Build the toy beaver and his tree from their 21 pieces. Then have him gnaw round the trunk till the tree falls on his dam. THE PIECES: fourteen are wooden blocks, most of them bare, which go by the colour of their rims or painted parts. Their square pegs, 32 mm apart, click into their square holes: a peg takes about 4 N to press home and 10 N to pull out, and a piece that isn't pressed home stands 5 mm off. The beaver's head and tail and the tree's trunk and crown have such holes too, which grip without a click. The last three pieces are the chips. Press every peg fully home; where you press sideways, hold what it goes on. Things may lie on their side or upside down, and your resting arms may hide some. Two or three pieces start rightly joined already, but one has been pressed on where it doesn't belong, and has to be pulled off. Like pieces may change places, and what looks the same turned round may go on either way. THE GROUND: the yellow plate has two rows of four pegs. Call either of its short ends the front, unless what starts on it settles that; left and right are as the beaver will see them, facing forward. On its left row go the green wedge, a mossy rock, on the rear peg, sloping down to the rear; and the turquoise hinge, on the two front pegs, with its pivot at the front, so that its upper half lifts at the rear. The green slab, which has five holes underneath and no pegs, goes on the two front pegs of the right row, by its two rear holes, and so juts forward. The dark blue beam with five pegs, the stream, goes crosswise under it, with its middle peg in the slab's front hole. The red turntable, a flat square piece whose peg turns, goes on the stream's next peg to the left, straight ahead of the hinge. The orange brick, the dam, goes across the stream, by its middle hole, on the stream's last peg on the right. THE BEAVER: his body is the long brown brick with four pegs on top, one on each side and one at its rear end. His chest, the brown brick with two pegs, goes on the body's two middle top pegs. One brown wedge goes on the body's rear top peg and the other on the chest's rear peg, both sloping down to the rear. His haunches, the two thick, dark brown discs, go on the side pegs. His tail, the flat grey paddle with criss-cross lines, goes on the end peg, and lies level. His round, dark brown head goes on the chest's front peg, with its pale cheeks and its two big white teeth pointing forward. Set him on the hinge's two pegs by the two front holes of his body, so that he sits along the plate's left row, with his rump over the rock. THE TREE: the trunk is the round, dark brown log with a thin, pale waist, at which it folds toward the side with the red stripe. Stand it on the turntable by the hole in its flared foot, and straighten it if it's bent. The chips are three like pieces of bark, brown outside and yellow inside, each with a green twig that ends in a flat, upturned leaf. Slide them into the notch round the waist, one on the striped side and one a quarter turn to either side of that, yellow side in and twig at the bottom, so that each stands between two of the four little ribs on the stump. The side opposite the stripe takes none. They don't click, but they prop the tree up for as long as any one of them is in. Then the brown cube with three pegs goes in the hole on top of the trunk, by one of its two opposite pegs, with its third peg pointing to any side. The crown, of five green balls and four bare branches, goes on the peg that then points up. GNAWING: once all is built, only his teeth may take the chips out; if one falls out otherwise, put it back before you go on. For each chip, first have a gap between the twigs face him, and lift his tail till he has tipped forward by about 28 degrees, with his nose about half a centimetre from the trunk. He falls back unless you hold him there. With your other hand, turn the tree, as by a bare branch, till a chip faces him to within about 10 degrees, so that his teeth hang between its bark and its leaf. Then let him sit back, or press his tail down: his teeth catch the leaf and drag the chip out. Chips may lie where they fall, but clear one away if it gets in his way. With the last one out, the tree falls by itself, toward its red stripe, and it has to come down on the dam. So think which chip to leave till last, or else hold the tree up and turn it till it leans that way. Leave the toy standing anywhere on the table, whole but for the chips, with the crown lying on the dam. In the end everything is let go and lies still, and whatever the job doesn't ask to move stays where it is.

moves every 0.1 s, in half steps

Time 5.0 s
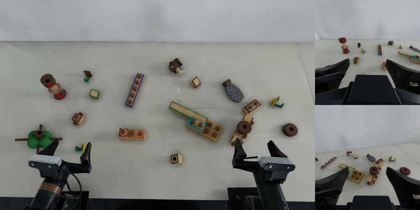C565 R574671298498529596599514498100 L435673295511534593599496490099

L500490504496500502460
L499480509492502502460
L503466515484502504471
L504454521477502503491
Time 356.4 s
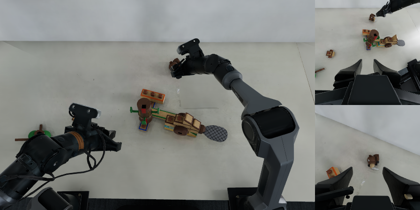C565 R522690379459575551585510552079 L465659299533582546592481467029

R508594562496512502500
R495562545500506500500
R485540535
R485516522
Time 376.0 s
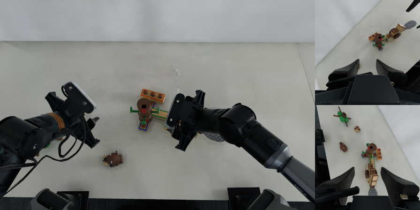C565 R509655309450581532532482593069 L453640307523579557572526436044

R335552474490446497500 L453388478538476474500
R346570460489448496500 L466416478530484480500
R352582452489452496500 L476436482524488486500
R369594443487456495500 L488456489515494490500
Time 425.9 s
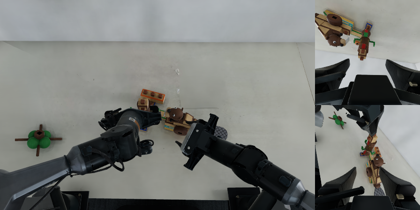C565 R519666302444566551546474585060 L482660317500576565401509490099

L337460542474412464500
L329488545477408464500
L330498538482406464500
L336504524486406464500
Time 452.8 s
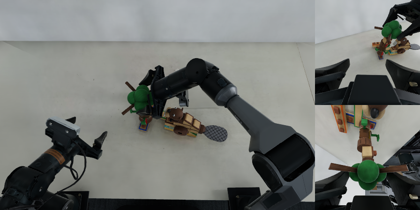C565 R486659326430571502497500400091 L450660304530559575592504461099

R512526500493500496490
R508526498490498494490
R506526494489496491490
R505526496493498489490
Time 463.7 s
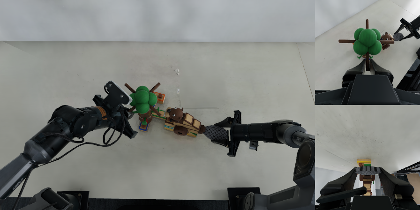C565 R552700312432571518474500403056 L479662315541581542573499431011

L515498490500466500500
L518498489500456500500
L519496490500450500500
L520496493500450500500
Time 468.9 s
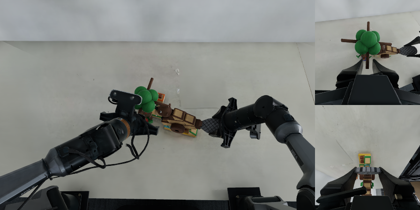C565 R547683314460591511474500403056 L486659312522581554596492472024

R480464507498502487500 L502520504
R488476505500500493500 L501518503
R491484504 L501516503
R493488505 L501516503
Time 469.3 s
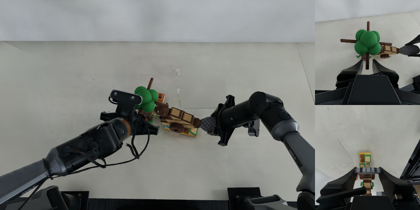C565 R545681314464593510474500404056 L486660312522581555596493472024

R495490504 L501516503
R495490504 L501512503
R495490504 L500508500
R495492504
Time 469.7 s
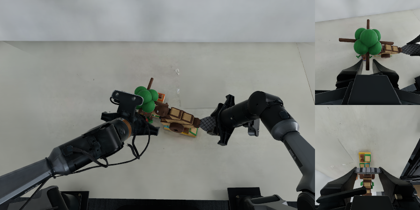C565 R545681314464593510474500404056 L486662313522581554596494471024

R495494504
R498496503
R499498502
hold
hold
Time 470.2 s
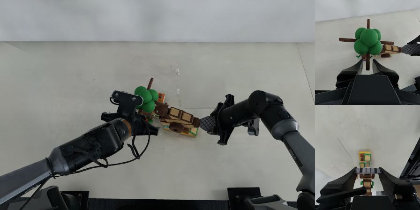C565 R545680314464593510474500403056 L486662313522581554596494471024

L497498501500502500486
L495498501500502500486
L493498500502508501493
L491498499502516501500
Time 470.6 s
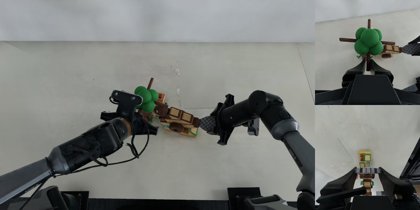C565 R545680314464593510474500403056 L485662313522581554595495470011

L485496503504530505500
L478492506506540506500
L473490507508552507500
L471490511509560508500
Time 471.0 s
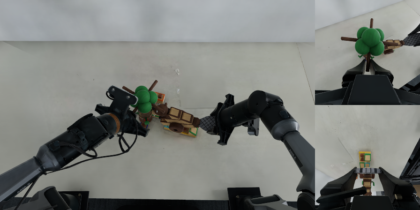C565 R545680314464593510474501403056 L480663315530582550587499450011

L471490514509566508500
L474490517512568507500
L479490516510566506500
L483492513510562506500
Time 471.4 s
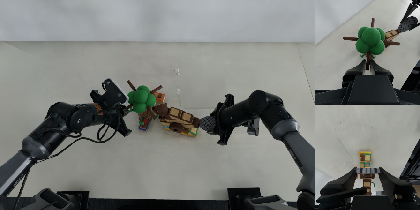C565 R545680314464593510474501403056 L475663318542581540564505423011

L492492509507548504500
L499490506506536501500
L505488503503520499500
L507488500501512498500
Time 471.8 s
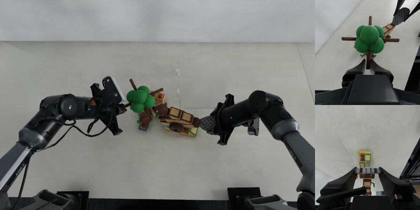C565 R545680314464593510474501403056 L473663320546581535549509413011

L507488500499506497500
L508488498
L508488498
L508488498
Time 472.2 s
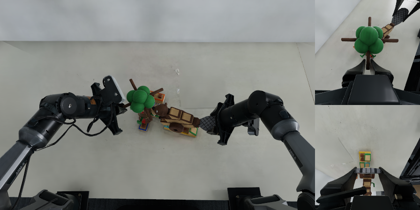C565 R545680314464593510474501403056 L473663320547581534548508413011

L505492499
L503496499
L503498499
hold
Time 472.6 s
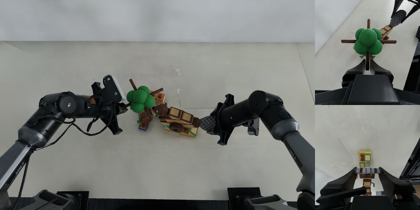C565 R545680314464593510474501403056 L474662320548581533547508412011

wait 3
R503502502501502503500
R506506501501502505500
R508514498501500510500
R514522496502500513500
R516530496503500515500
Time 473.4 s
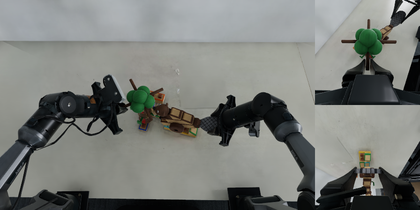C565 R546681314458590512475501403056 L474662320548581533547508412011

R519538495503500518500
R522544494504500521500
R524550495504500521500
R523554497504502521500
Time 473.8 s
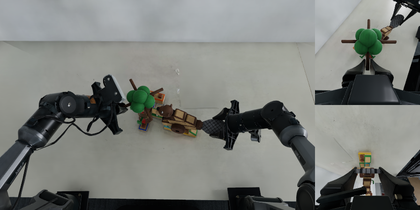C565 R548686313449585515475502403056 L474662320548581533547508412011

R521556496503502523500
R516558496503502523500
R515556495502502520500
R513550498502502517500
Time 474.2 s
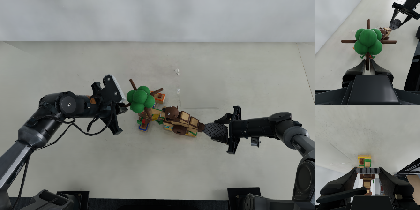C565 R551694313438576518475502403056 L474662320548581533547508412011

R510544499500502516500
R506534497499502513500
R505524496498502511500
R502516497499502506500
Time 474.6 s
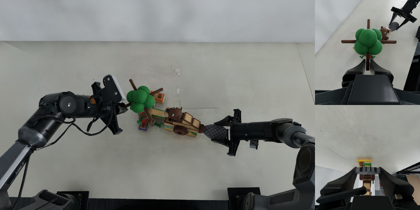C565 R552699313433572519475503403056 L474662320548581533547508412011

R502510497
R502508497
R502508497
R502508497496502502500
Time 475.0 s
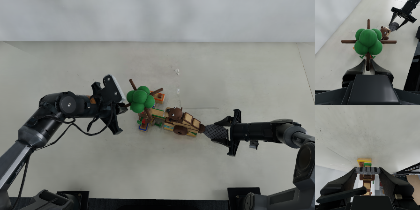C565 R552699313433571519475503403056 L474662320548581533547508412011

R500506496496502502500
R500506496
R500504496
R500502496
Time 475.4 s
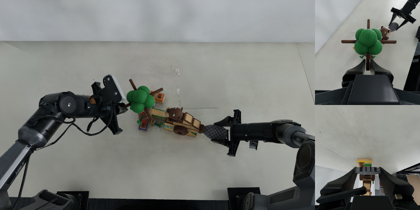C565 R552699313432571520475503403056 L474662320548581533547508412011

R500502496
hold
hold
L499500502500500500514
L500500500500500500514
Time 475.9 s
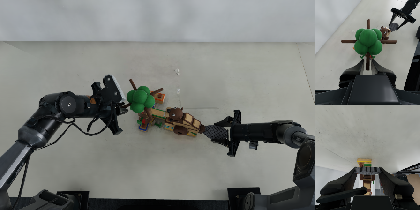C565 R552700313432571520474502403056 L474662320548581533547508412021

L500500500500500500507
hold
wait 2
L493486496
L485474489
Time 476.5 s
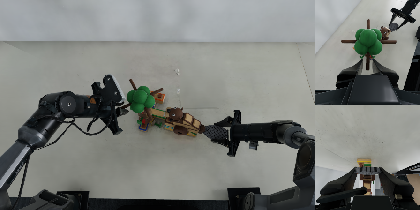C565 R552700313432571520474502403056 L474661319548581533547507412024

L478460478500502504500
L472448468500502512500
L481458473502500520500
L489474482505496524500
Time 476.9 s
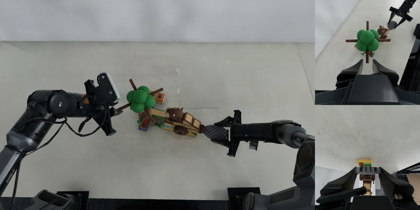C565 R552700313432571520474502403056 L470655317545583533546510412024

L496486491506496522500
L499490497507496516500
L498492499504498509500
L498494499
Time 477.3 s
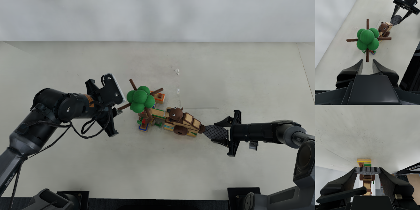C565 R552700313432571520474502403056 L470654316535587536546517413024

L499494497
L499496497
L499498497
hold
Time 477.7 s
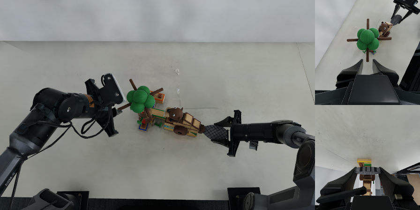C565 R552700313432571520474502403056 L470654316535587536546517413024

hold
hold
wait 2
R498494499498500496500 L502500501
R497488498497498494500 L501502503503498499500
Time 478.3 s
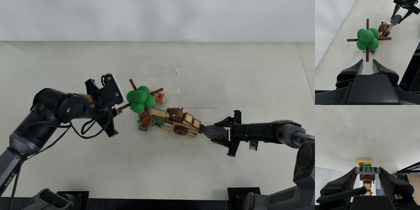C565 R552700313432571519473501404056 L470654316535587536546518413024

R493472500496498486500 L505512507
R494458506499498478500 L507520511
R488444509497498473500 L510532515
R483436509496498470500 L512540516
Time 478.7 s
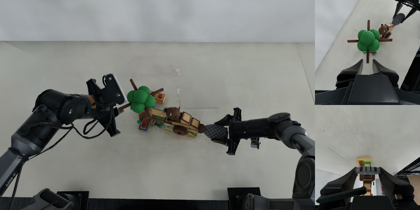C565 R551694312441579515473499404056 L471655317535586538546519414024

R480432511496498467500 L512544516
R474430513497498468500 L512544516
R472434512498498471500 L509538512
R470438513498500476500 L507534511
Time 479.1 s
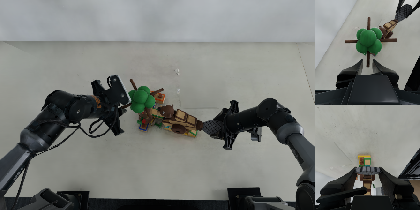C565 R549687313455589511474499404056 L473659319535586538546519414024

R472448512499500481500 L505526507
R473456510503500488500 L502520504
R479468509505500496500 L501518503
R483474509 L502518501
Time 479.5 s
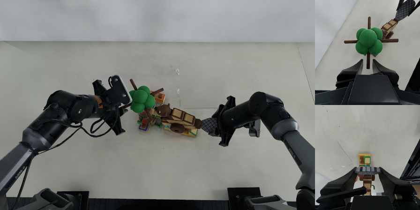C565 R547682313465593509474499404056 L473660320535586538547519414024

R484478507505498503500 L502516501
R484478507505498503500 L502516501
R484478507505498503500 L501514503
R486480508505498503500 L502508501
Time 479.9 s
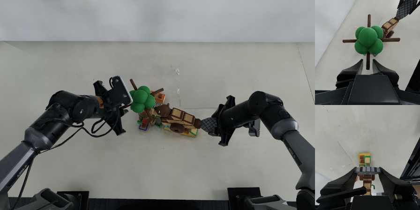C565 R546682314465593509474499404056 L473661320534586537547519414024

R487482506505498503500 L500504500
R490488506505498503500
R493492505
R495494504
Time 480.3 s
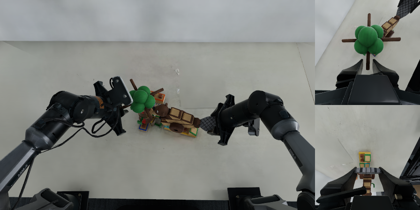C565 R545680314464593510474500403056 L473662320534586537547519414024

R498496503
R498498503
hold
hold
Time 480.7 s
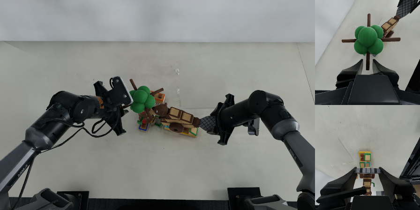C565 R545680314464593510474501403056 L473662320534586537547519414024

hold
hold
L502498501500502500486
L502496504500502500486
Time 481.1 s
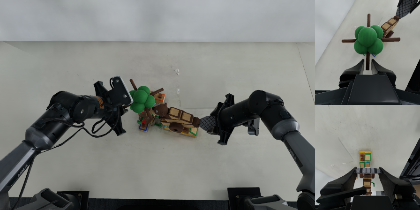C565 R545680314464593510474501403056 L474662320535586537547518413014

L504496500498496499493
L506496497497492498500
L510496490492478493500
L515496486490468490500
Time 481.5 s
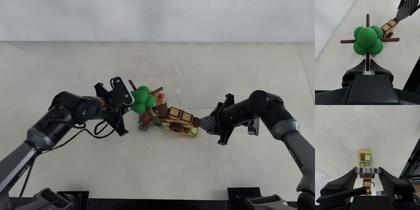C565 R545680314464593510474501403056 L475662319534587536552515416011

L520496481486454485500
L525496477486444480500
L530496476483434477500
L535494476483426474500
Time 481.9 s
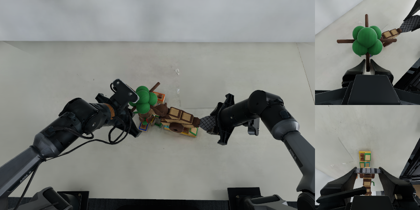C565 R545680314464593510474501403056 L480663315531587538577501436011

L540494482481422473500
L545494486480418470500
L549492496483418469500
L548492500483416469500
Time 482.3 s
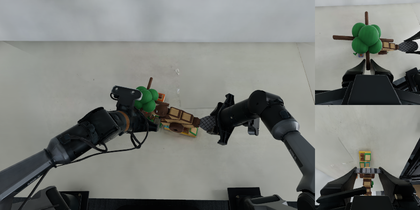C565 R545680314464593510475501403056 L487663312527587541594484471011

L546492508482420471500
L544492512484422472500
L538492517486430476500
L536492521490436478500
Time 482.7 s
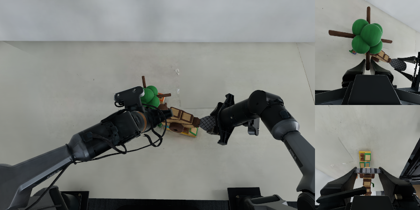C565 R545680314464593510475501403056 L496663314522587544592467520011

L529492521492444482500
L523492520496452484500
L513490517497466489500
L508490514500476493500
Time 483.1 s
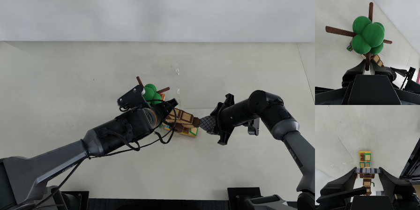C565 R545680314464593510475501403056 L500663316519587545581460544011

L504490509501488498500
L500490507502494501500
L500492504
L500492504
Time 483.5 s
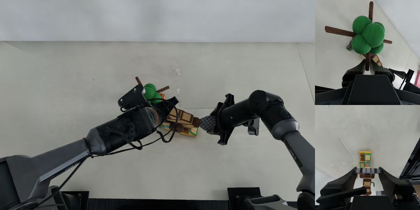C565 R545680314464593510475501403056 L501663317518587545579460546011

L500490504
L499490506
L498492503
L498494503
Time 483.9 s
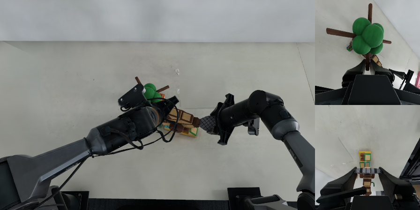C565 R545680314464593510475501403056 L500662317517587546579460547011

L499496502
hold
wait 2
R503502499501502503500
R507506500
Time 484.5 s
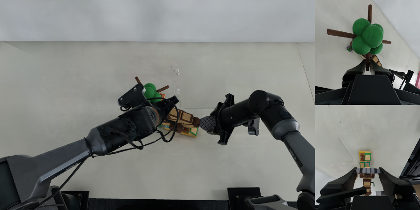C565 R545680314463592510475501403056 L500662317516587546579460546011

R510514499502502508500
R514522496502500513500
R516530496504500516500
R519534495505500519500
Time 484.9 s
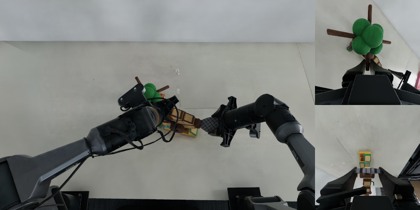C565 R546683314456589512475501403056 L500662317516587546579460546011

R519542495505500519500
R521546496504500521500
R520550498506500522500
R518552497506500522500
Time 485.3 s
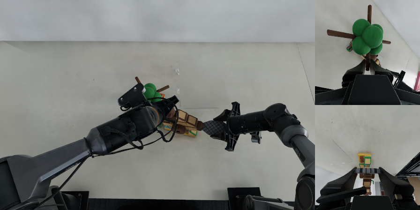C565 R549689313445582515475501403056 L500662317517587546579460546011

R515550497504502521500
R514550496504502521500
R511544497503502518500
R508538498503502515500
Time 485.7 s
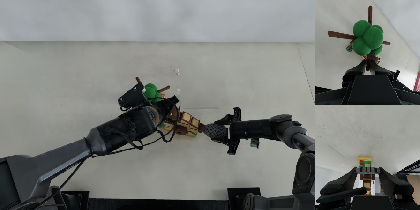C565 R551696313436574518475502403056 L500662317517587547579460546011

R505528499500502512500
R504520498499502509500
R502512497499502506500
R502506497
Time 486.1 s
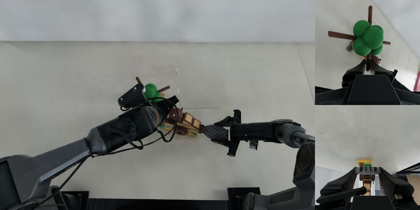C565 R552699313433572519475502403056 L500662317517587547579460546011

hold
hold
hold
hold
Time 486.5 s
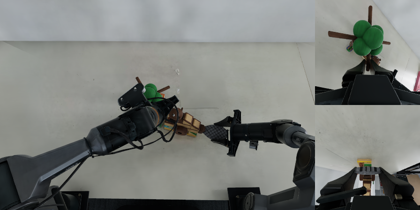C565 R552700313433571519475502403056 L500662317517587547579460546011

hold
hold
hold
hold
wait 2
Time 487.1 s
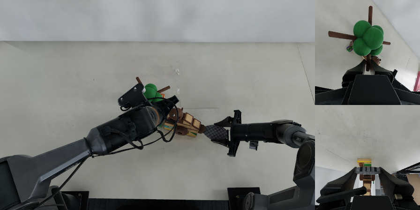C565 R552700313432571519474502403056 L500662317517587547579460546011

L500500500500500500514
L500500500500500500514
L500500500500500500507
hold
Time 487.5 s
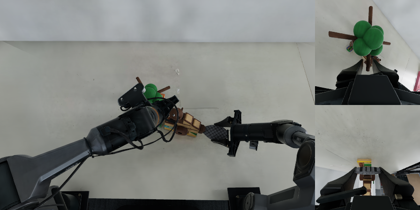C565 R552700313432571519474501403056 L500662317517587547579460546024

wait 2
L498484492
L494470483
L494438471503508499500
L493412464506516497500
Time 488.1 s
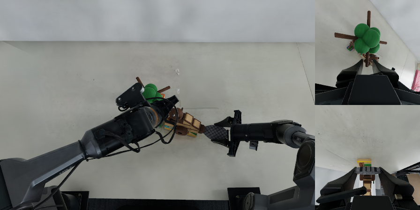C565 R552700313432571519474501404056 L500655315518586548579458544024

L479418472511544509500
L468434484517570523500
L458466497520586537500
L452486507521590544500
